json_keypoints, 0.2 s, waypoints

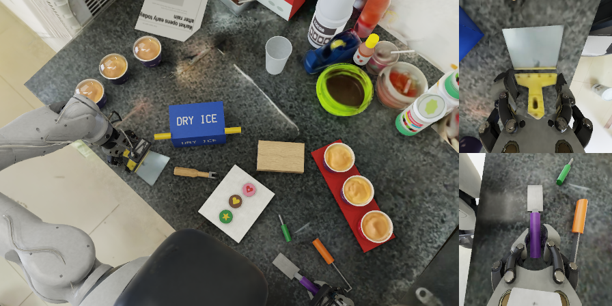R 246 -250 28, 11 76 -63, 99 -14 1, 21. L 271 392 13, 6 -48 -88, -100 -6 -3, 76. Camera 182 -13 1174, 22 15 -97, 56 -83 0
{"right": {"points": [232.3, -341.6, 104.0, 225.2, -247.0, 27.6, 266.2, -252.6, 28.0]}, "left": {"points": [264.6, 449.0, 118.0, 223.2, 389.0, 11.2, 319.3, 395.0, 14.0]}}

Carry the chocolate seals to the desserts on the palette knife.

{"right": {"points": [232.3, -341.6, 104.0, 235.8, -248.4, 27.7, 255.6, -251.2, 27.9]}, "left": {"points": [257.4, 444.1, 126.8, 236.6, 385.7, 20.4, 291.6, 389.3, 22.0]}}
